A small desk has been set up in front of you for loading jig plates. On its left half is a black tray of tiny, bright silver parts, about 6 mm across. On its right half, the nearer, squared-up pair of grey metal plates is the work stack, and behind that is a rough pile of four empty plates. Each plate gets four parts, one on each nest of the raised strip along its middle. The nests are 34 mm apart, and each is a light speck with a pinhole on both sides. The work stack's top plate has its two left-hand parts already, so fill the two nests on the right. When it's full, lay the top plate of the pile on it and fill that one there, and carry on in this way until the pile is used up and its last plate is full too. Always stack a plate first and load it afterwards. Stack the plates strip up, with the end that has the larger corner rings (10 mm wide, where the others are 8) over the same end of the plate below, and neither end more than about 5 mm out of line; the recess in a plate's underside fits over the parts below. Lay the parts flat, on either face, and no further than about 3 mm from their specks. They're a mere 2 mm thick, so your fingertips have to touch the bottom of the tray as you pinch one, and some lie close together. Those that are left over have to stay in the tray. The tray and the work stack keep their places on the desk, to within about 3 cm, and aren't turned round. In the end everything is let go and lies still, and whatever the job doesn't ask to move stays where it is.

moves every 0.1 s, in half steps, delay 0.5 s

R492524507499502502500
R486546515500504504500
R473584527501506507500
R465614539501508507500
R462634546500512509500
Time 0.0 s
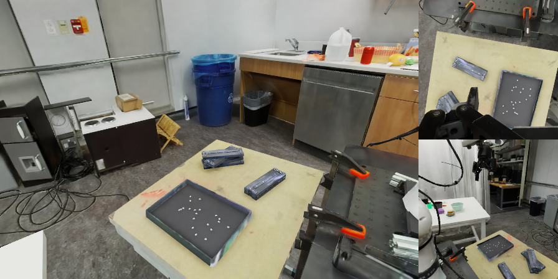C528 R527486358526597498458509410088e619416313

R459644551501514512500
R456646552502516514500
R456646552502516514500
R457644550501518516500
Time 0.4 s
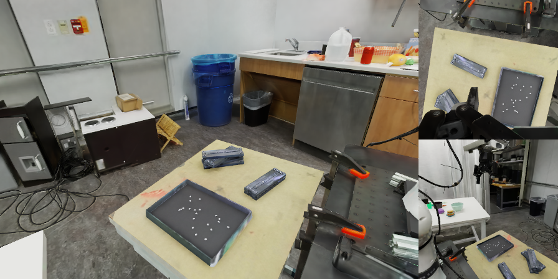C528 R525492360524597498458508410088e617416314

R455642549503520517500
R456636547503520517500
R458632544503520517500
R463610538501518516500
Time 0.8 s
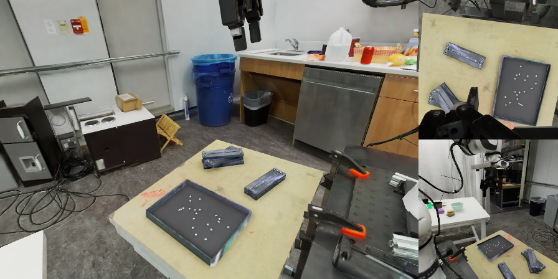C528 R519513366519598498453507412088e611415318

R470592534502518514500
R475566528502516514500
R480548522503514513500
R485532517501512512500
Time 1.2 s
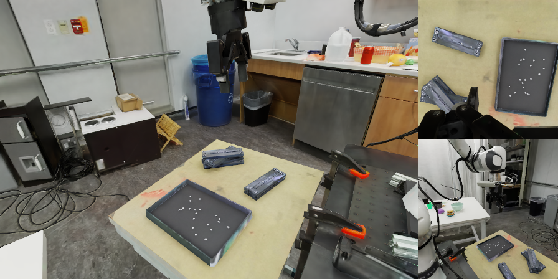C528 R512534373511599498447504415088e601415324

R487524513502512510500
R491514509500510509500
R494508508499508506500
R497502505500508504500
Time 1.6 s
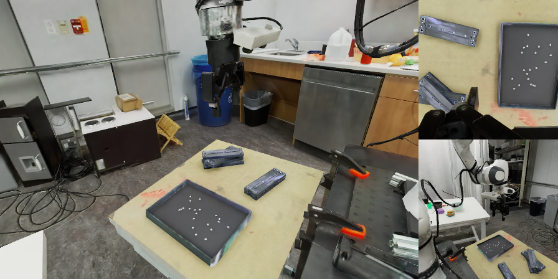C528 R508548377505600499442502419088e593417330

R499500506500506504500
R499500506500506504500
R499500506500506504500
R500500504
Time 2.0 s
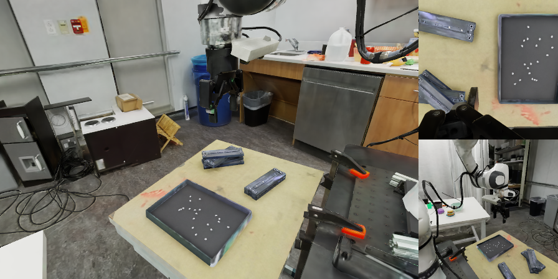C528 R507552379501600500439501420088e591417332

hold
hold
hold
hold
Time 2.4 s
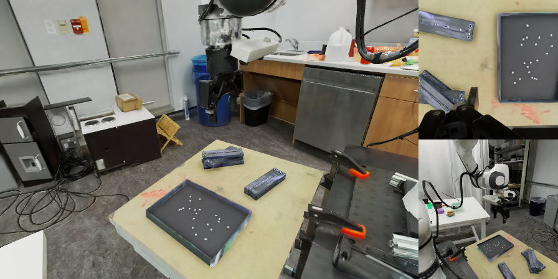C528 R507552379500600500438500421088e591417332

hold
R501504471500500500460
R503510444500502500460
R506542411500506500460
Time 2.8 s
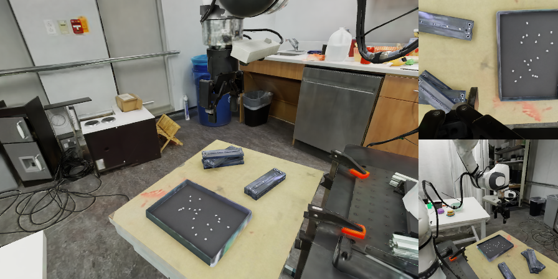C528 R507552380499600500437499423088e591417333

R506570389500508500460
R508606394500510500460
R507634410501510498460
R505658436501512498466
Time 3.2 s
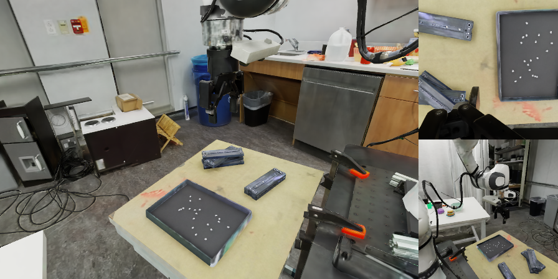C528 R507553379499600499436499423081e590417332

R500674455499512497475
R496682471499512497484
R494684481500512496493
R491664491500510496500
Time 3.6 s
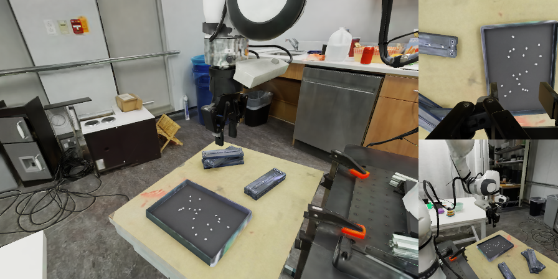C528 R508562365498600500433499426045e587418332

R486642497502508496500
R481610502502506496500
R482586505
R484562505
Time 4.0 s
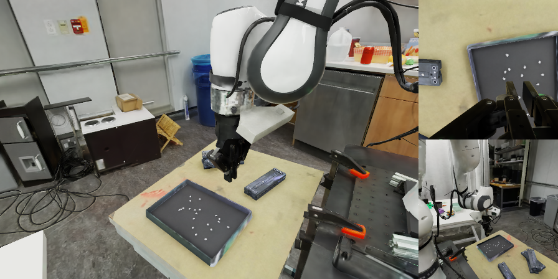C528 R510585357498600499427498432015e572426339

R486548506
R488532505
R489522504
R490516502
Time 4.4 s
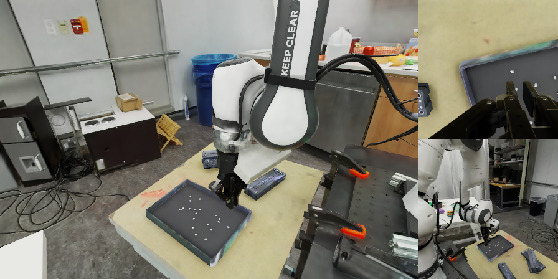C528 R510603355499600498422498437015e556437344

R491512500
R493512501
R496512500
R497510501
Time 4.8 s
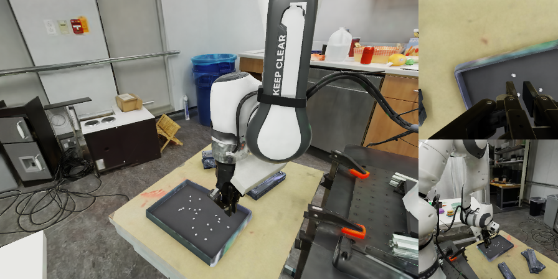C528 R509609356499600498422498438015e552443345

R499506502
hold
hold
hold
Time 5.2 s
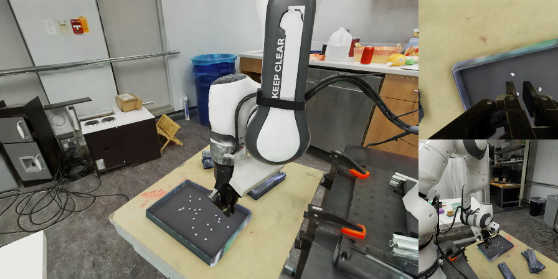C528 R508610356499600499422499437015e551443345

R503496499
R503496499
R503496499
R503496499
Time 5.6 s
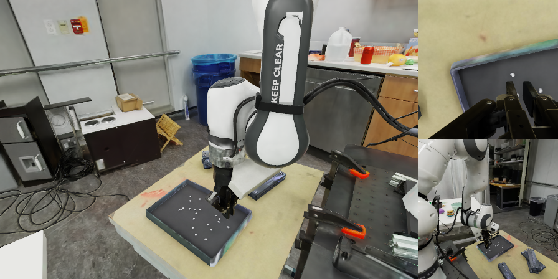C528 R508611356500600500423500436015e549445345

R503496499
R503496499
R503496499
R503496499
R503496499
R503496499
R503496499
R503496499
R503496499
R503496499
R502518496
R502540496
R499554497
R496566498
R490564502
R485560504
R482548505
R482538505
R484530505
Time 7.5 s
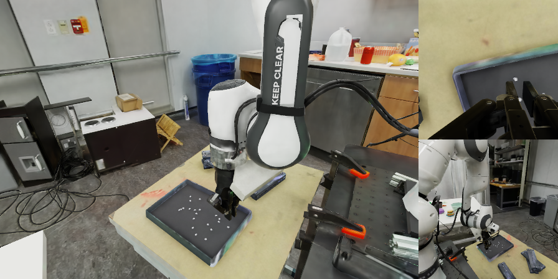C528 R510613356501600499423500436015e549446345

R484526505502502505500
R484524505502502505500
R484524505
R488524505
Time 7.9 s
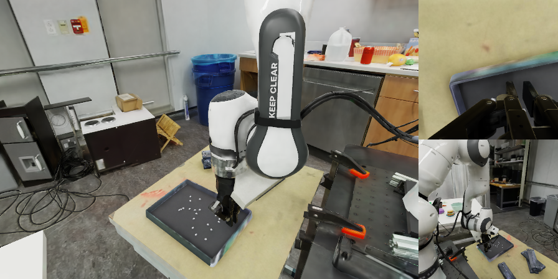C528 R510618355502600498423500436015e546450346

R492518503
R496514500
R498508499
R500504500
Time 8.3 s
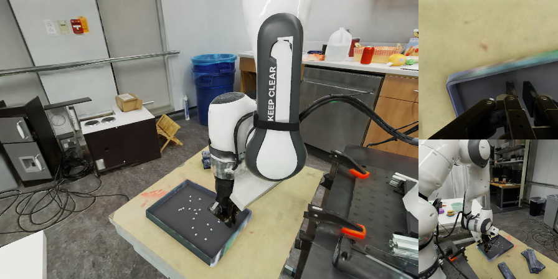C528 R509619355501600499423500437015e545451346

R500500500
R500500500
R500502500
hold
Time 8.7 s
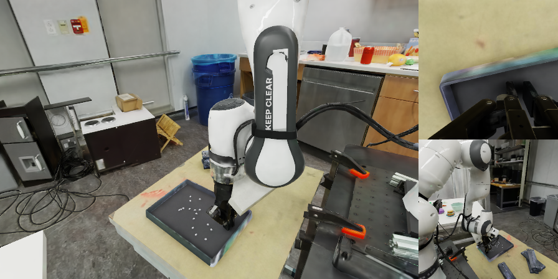C528 R508622356500600499423499437015e543454347

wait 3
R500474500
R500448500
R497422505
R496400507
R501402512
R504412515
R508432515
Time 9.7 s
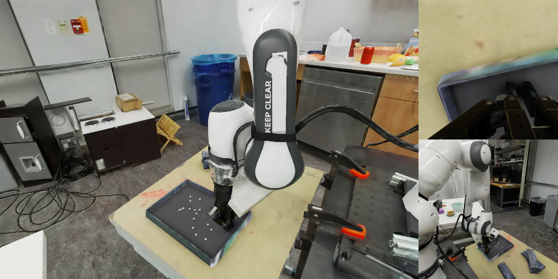C528 R508623356499600499422499437015e543455346

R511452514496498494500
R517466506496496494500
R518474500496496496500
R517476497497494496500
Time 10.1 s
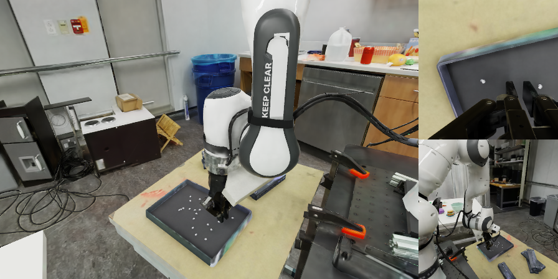C528 R504615358497600501422498437015e546450345

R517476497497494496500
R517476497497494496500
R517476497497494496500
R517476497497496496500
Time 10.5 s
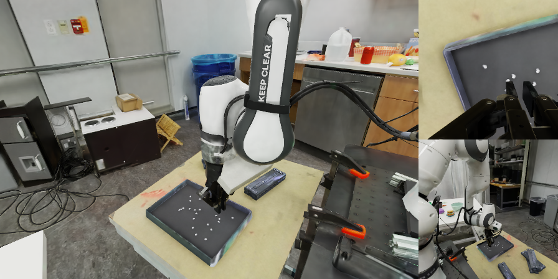C528 R502611360498600501421499439015e549446346

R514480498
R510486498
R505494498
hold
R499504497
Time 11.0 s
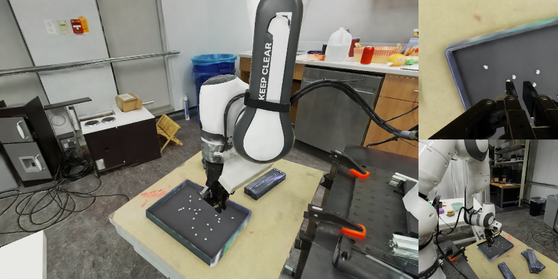C528 R503610360498600501422499437015e550445346

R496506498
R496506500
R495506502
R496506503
